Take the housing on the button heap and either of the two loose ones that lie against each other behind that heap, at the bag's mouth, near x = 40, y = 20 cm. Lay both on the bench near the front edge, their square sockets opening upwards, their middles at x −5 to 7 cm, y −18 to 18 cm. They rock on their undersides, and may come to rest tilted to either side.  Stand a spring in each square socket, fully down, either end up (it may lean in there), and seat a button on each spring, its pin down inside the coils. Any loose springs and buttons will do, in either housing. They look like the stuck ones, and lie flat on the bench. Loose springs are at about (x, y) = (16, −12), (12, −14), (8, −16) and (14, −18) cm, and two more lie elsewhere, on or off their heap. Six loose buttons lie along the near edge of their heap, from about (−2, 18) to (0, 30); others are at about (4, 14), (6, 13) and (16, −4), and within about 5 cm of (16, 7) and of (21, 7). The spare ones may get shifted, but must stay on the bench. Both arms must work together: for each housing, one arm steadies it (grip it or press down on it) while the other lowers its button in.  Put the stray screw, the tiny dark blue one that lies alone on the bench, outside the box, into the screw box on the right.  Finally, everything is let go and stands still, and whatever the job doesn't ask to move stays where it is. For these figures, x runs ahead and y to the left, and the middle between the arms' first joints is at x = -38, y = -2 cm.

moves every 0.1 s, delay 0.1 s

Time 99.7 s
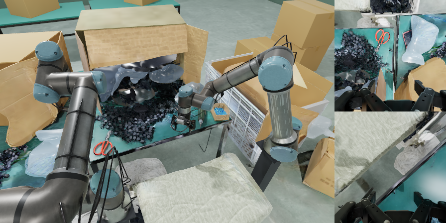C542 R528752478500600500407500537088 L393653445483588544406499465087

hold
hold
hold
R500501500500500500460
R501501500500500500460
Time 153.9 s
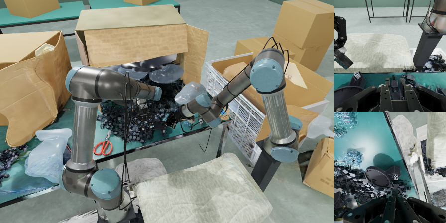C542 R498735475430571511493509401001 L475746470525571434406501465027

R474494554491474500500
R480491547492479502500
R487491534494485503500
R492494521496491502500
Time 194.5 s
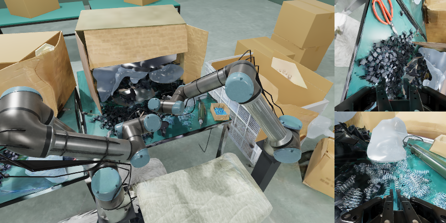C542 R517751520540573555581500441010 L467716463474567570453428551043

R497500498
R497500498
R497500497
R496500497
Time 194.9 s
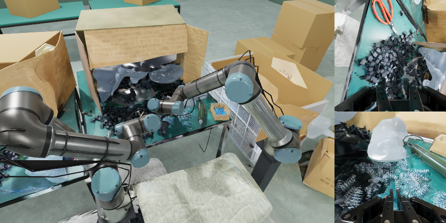C542 R517752520540573555581500441010 L467716463474567570453428551043

R496501497
R496501497
R496501497
R496500497
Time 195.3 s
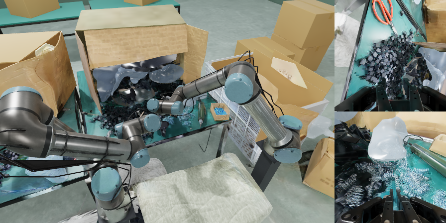C542 R516752519540573555581500441010 L467716463474567570453428551043

R497500497
R498500498
R498501499
hold
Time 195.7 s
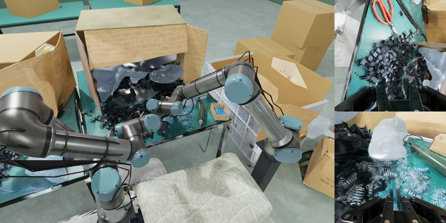C542 R515752518540573555581500441010 L467716463474567570453428551043

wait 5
R503498502501499500507
R505496503501499499507
R507495505502499499507
R508494505502499499507
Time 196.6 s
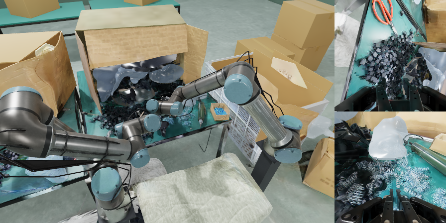C542 R515752518540573555581500441010 L467716463474567570453428551043

R508494506
R508495506
R507496506
R507497506
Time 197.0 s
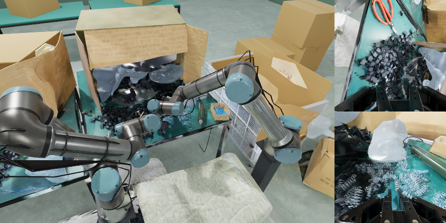C542 R517751519540572557582500442017 L467716463474567570453428551043

R506498506
R506498505
R506498505
R505498505
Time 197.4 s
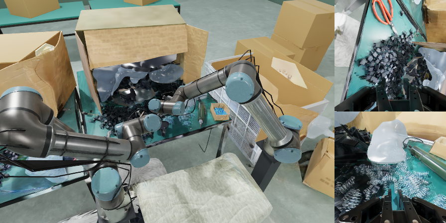C542 R518751521540572557582500442017 L467716463474567570453428551043

R505498504
R504498504
R504498504
R504498504
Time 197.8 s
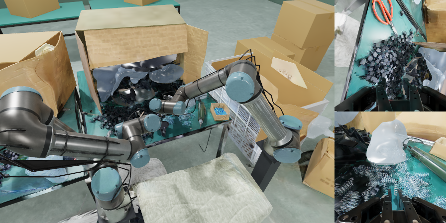C542 R519751521540572557582500442017 L467716463474567570453428551043

R504498504
R504499503
R504499503
R504499503
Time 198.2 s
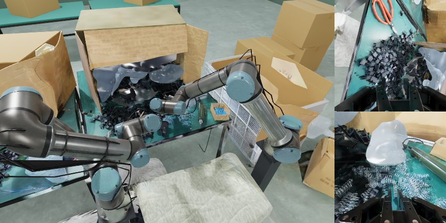C542 R520751522540572557582500442017 L467716463474567570453428551043

R504499503
R504499504
R503498503
R502498503
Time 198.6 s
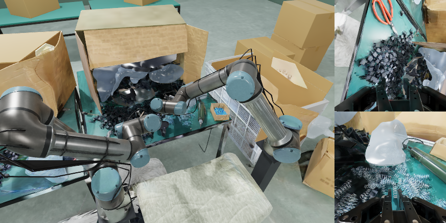C542 R521751523540572557582500442017 L467716463474567570453428551043

R502498502
R501498501
R501498501
R501498501
R501498501
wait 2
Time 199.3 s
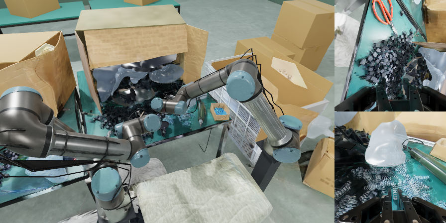C542 R521751523540572557582500442017 L467716463474567570453428551043

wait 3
R500502499
R500503499
R500504499
R500505499
R501505499
R501506500
R501506500
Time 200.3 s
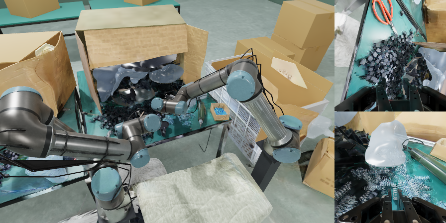C542 R521751523540572557582501442017 L467716463474567570453428551043

R501506500
R501506500
R501506500
R501506500
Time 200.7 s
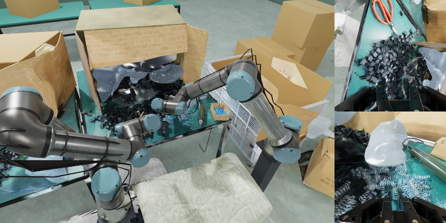C542 R522752523540572557582501442017 L467716463474567570453428551043

R501505500
R501504500
R500504500
R500503500
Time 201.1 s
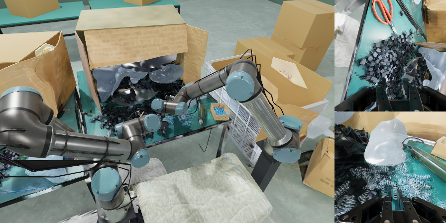C542 R522753523540572557582501442017 L467716463474567570453428551043

R500503500
hold
hold
hold
